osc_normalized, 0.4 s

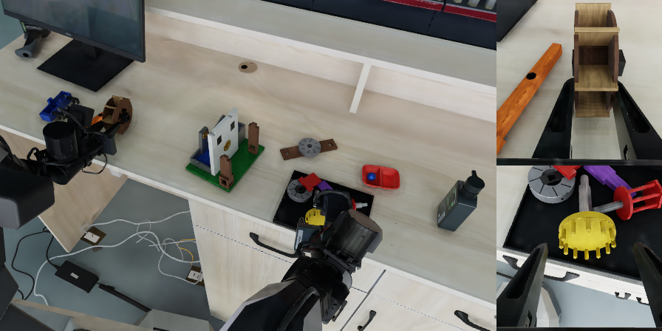R 261 -408 54, 83 6 -56, 5 -100 -2, 70. L 438 123 49, 98 -10 -17, -11 -99 -2, 29. Camera -140 -330 704, 62 11 -78, 20 -98 2

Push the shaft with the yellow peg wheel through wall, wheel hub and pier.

[0.065, 0.010, -0.046, 0.000, 0.002, 0.002, -0.31, 0.001, 0.002, 0.000, 0.000, 0.000, 0.000, 0.68]
